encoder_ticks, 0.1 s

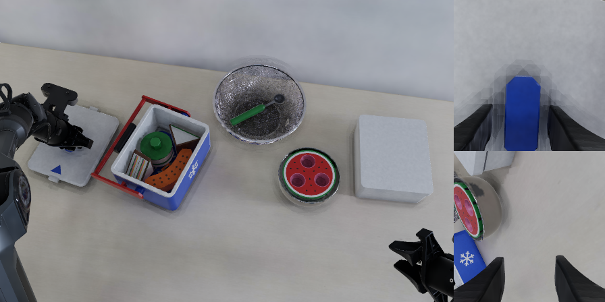R joints -26 88 -33 64 57 -33, 277 -291 112, 46 57 -68, -56 -41 -72, 40. L joints 24 125 -88 -16 43 44, 451 436 42, 28 -6 -96, -18 -98 0, 45. Camera 8 -3 963, 45 7 -89, 16 -99 0
1756,3055,1670,2780,2692,1678,40,2322,3466,1052,1864,2542,2544,45

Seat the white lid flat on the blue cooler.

1756,3055,1670,2780,2692,1678,40,2319,3468,1051,1859,2531,2551,46
